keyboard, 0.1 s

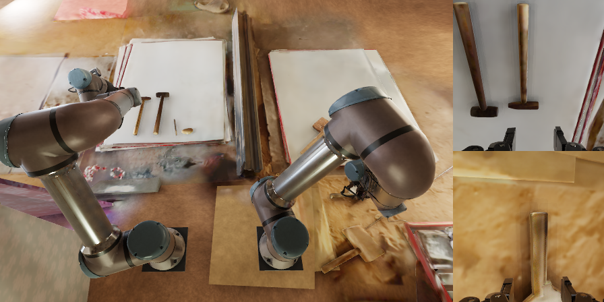R 562 1048 384, -4 99 -10, -6 10 99, 52. L -564 851 840, 0 83 56, -100 0 -1, 42. Camera 1069, -2 86 51, 100 2 0

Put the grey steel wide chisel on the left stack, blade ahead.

R> a2 f9 x1
